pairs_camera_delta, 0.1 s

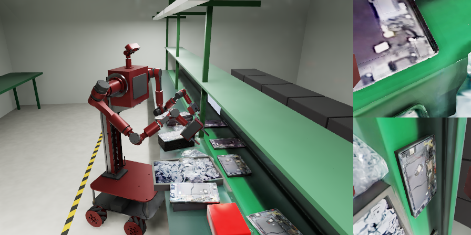R 188 154 1815, 75 65 15, 65 -68 -33, 92. L 211 6 2380, 52 84 12, -32 32 -89, 92. Camera 911, 0 -94 -34

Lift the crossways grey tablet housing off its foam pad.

R: position x=+13 y=+4 z=+1 rotation rx=-0.5 ry=+2.7 rz=+0.0 grip=-1 | L: rotation rx=-0.1 ry=+0.0 rz=+0.0
